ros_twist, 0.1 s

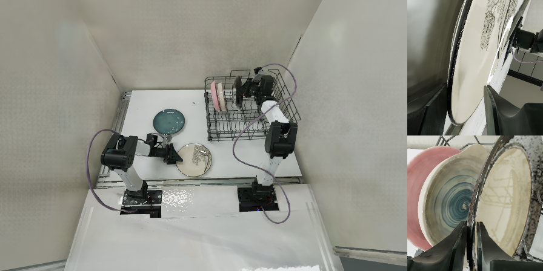R 562 -247 237, 84 46 -27, 34 -85 -40, 9. L 200 116 26, 5 -91 -41, 6 -41 91, 34. Camera -182 2 952, 51 -3 -86, -3 -100 2

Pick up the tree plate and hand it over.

right_twist: {linear: {x: 0.000, y: 0.000, z: 0.000}, angular: {x: 0.00, y: 0.00, z: 0.00}}
right_gripper: {position: 0.000}
left_twist: {linear: {x: -0.005, y: -0.001, z: -0.007}, angular: {x: 0.00, y: 0.00, z: 0.00}}
left_gripper: {position: 0.034}
